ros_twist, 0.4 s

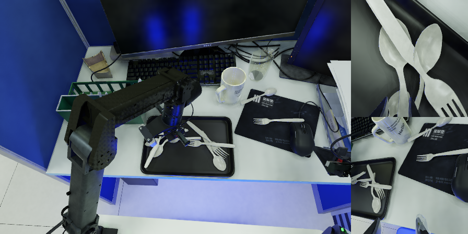R 208 -278 203, 67 45 -59, 16 -86 -48, 30. L 304 109 44, -17 21 -96, 79 61 -1, 19. Camera -2 3 723, 49 11 -87, 7 -99 -9

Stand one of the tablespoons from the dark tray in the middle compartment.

right_twist: {linear: {x: 0.000, y: 0.000, z: 0.000}, angular: {x: 0.00, y: 0.00, z: 0.00}}
right_gripper: {position: 0.030}
left_twist: {linear: {x: -0.003, y: 0.004, z: -0.033}, angular: {x: 0.00, y: 0.00, z: 0.00}}
left_gripper: {position: 0.017}
